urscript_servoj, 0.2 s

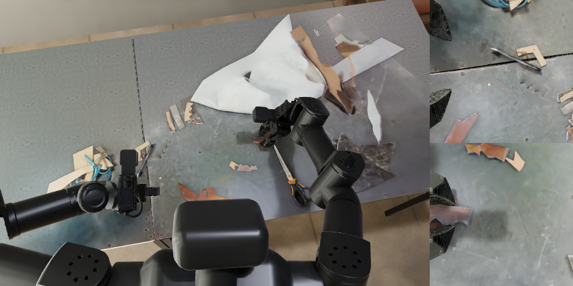R joints -56 -20 65 -32 5 -1 63, 537 -187 20, -1 35 -94, 100 3 0, 29. L joints -66 75 -103 -130 118 15 58, 314 245 110, 30 0 -95, 0 -100 0, 70. Camera 1 2 1297, 38 -1 -93, -1 -100 0
servoj([-0.9793, -0.3469, 1.1346, -0.5662, 0.0917, -0.0168, 1.1031]) # right
rq_move(177) # right
servoj([-1.1509, 1.3114, -1.7937, -2.2754, 2.0586, 0.2542, 1.0193]) # left
rq_move(66) # left

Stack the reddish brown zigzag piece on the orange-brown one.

servoj([-0.9975, -0.3059, 1.1455, -0.4796, 0.1002, -0.0620, 1.0989]) # right
rq_move(137) # right
